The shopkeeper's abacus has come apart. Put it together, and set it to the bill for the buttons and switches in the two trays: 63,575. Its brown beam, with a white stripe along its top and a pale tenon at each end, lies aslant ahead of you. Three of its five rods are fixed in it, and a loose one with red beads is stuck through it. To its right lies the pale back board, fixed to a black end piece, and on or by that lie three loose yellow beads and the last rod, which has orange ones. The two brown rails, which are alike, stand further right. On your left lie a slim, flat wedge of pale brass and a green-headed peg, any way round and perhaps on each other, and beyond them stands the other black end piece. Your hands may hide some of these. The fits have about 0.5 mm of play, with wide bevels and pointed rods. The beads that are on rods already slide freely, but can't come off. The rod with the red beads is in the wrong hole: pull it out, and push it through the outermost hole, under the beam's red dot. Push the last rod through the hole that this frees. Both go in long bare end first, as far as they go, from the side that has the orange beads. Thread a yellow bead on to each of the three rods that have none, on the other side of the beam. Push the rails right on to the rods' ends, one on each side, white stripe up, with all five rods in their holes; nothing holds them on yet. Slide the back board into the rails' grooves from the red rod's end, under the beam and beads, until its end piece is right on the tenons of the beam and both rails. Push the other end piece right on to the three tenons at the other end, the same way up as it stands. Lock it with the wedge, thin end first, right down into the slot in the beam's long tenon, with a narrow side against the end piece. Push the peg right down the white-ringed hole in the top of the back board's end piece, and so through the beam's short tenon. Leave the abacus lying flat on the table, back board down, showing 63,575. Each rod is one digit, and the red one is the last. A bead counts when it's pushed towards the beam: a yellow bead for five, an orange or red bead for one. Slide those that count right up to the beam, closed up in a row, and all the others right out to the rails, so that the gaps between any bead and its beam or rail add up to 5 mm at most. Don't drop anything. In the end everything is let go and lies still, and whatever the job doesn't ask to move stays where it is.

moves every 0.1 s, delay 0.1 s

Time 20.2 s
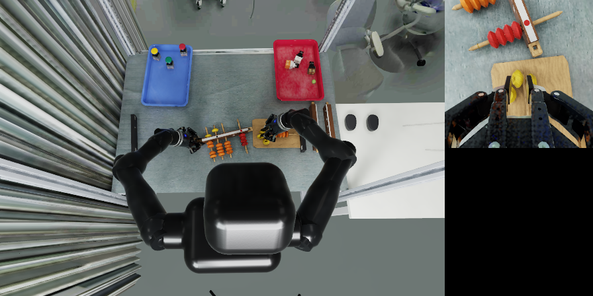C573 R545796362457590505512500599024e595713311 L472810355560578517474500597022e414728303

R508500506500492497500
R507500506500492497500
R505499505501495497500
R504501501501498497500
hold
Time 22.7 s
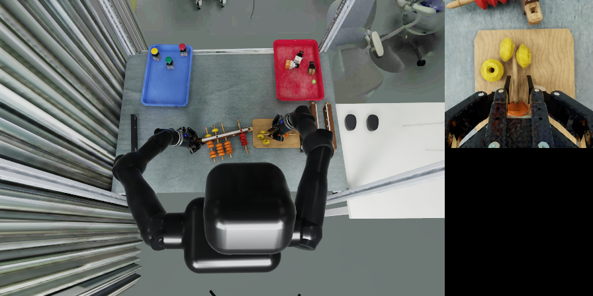C573 R556808365458591502504500600024e579714318 L472810355560578517474500597022e414728303

R500502499
R499500500500500501476
R499500500500500501476
R500500500500500500488
R499500499500500500493
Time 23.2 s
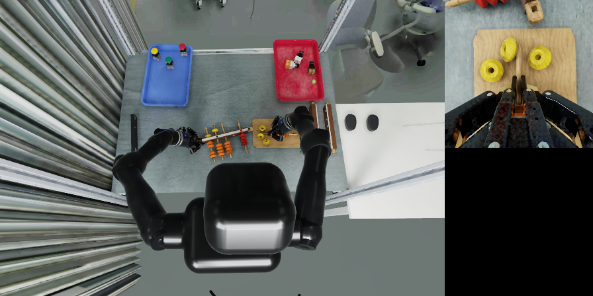C573 R556808365459591501503500600008e578714318 L472810355560578517474500597022e414728303

R499500499500500500493
R500500500500500500493
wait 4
R500500500500500500518
R500500500500500500518
R500500500500500500513
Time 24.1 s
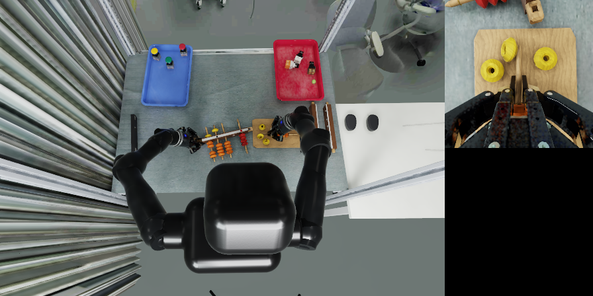C573 R556809365459591502503500600022e578713319 L472810355560578517474500597022e414728303

hold
hold
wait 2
R500484500
R500467500
R512461498
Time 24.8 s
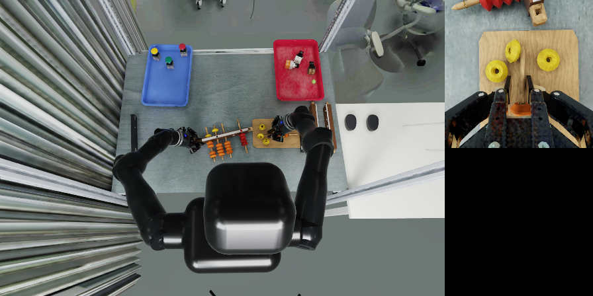C573 R555805364459591500503501600024e580710318 L472810355560578517474500597022e414728303

R523467491
R530476486
R530482486
R527486486
R517490492
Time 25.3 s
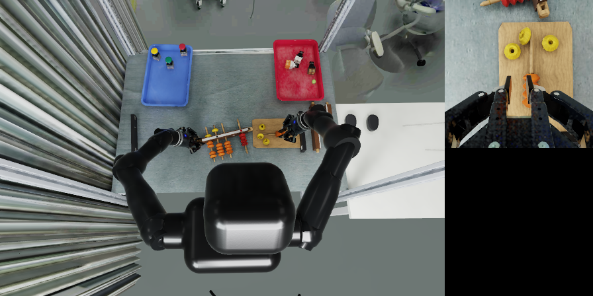C573 R569792357459591501503500600024e593694315 L472810355560578517474500597022e414728303

R513491494
R514492492
R515493493
R511494495
R509495496
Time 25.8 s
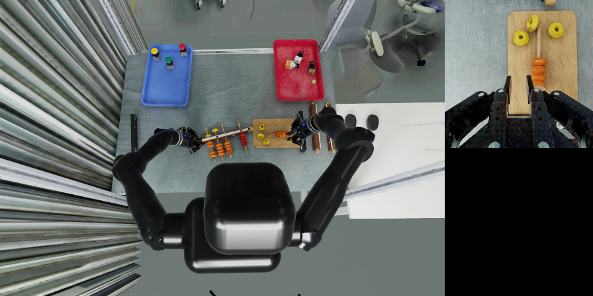C573 R575788353459591501503500600024e598690311 L472810355560578517474500597022e414728303

R507496497
R506496498
R506496498
R506497497
R506497497
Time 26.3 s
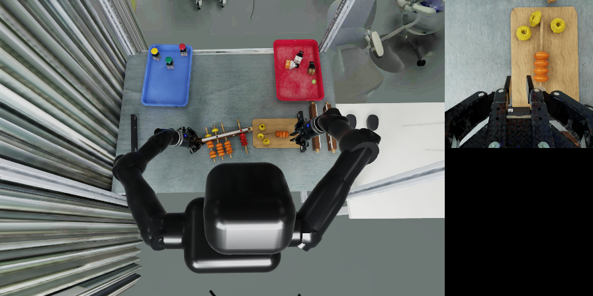C573 R578787352459591501503500600024e601688310 L472810355560578517474500597022e414728303

R504497498
R502498500
hold
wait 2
R501500501506503500500
R501500501512506499500
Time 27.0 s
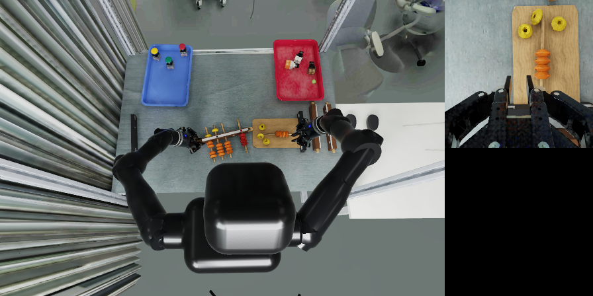C573 R579786352459591506504496600024e604687307 L472810355560578517474500597022e414728303

R500499499514507500500
R499497500514507500500
R499498500514507500500e524505476
R499498500514506500500e523509476
R500500498514507501500
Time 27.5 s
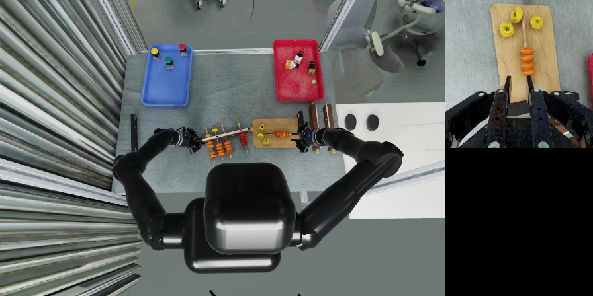C573 R580786352463586535516468594024e613686298 L472810355560578517474500597022e414728303

R499500499514507500500
R499501498513507500500
R499501498513507500500
R500502497499521512500
R500502496486535526500
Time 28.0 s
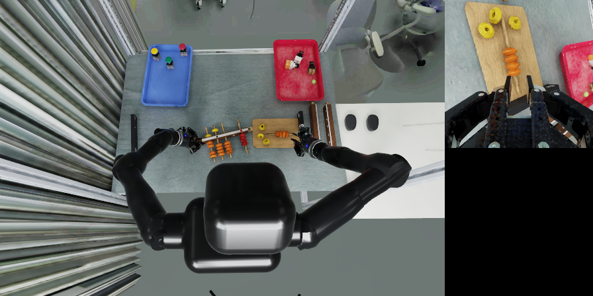C573 R580785352469576557539455580024e619691291 L472810355560578517474500597022e414728303

R499500499485538530500
R499501498485538530500e510515484
R499501498484538529500e509515485
R500502498483538530500
R500501499484538530500
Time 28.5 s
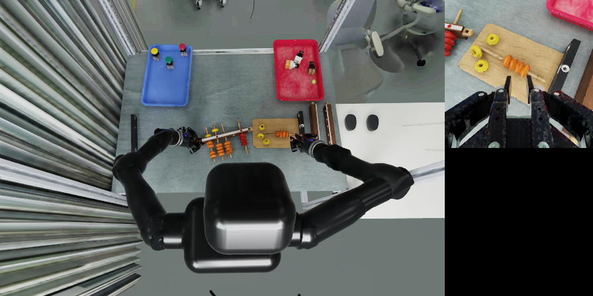C573 R580786352469576557592509538024e623697285 L472810355560578517474500597022e414728303

R501501499485538529500
R500501499484538528500
R500501499484538529500
R499500499485538529500e504511490
R500501499484538529500e503512490
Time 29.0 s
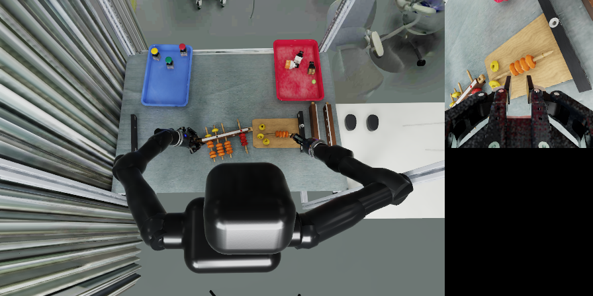C573 R580786352469576557564561454024e625701281 L472810355560578517474500597022e414728303

R500502498484538529500
R501501499484538529500
R501501499484538529500
R502500500485539528500
R494504505485518517500
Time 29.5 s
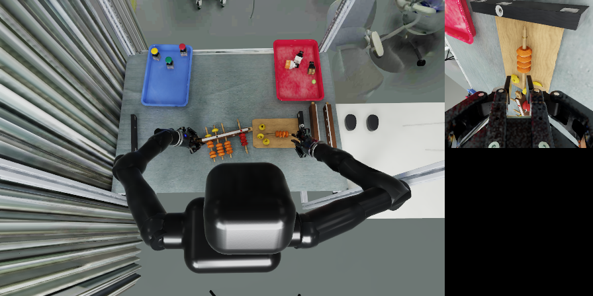C573 R579786351468576557477552418024e624705280 L472810355560578517474500597022e414728303

R486509510487497507500
R482506518488493506500
R482507517488492506500
R482506517489492505500e480514527
R482507515488493505500e476515529
